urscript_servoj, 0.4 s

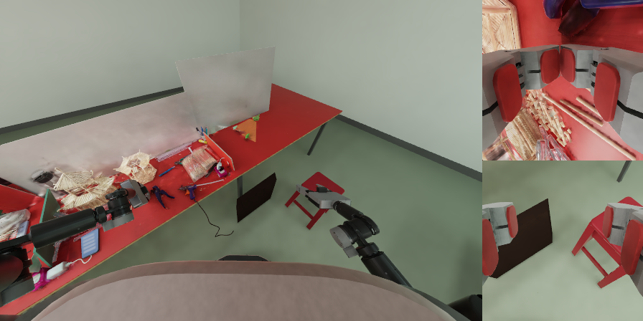R joints -108 92 -111 109 -28 -48 -154, 538 -407 60, 75 0 -67, -1 -100 -2, 106. L joints -98 -48 144 -87 7 61 -10, 514 643 13, 46 39 -80, -65 -46 -60, 10. Torso joints 130. Base. Camera 81 1 808, 67 2 -74, 1 -100 -1
servoj([-1.8866, 1.6127, -1.9457, 1.9092, -0.4859, -0.8433, -2.6922]) # right
rq_move(0) # right
servoj([-1.7085, -0.8440, 2.5046, -1.5183, 0.1253, 1.0720, -0.1681]) # left
rq_move(232) # left
set_torso([0.130])
set_base([0.000, 0.000, 0.0000])

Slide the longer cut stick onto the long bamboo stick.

servoj([-1.7331, -0.8742, 2.5158, -1.5004, 0.1253, 1.0893, -0.1624]) # left
set_base([0.000, 0.000, 0.0001])
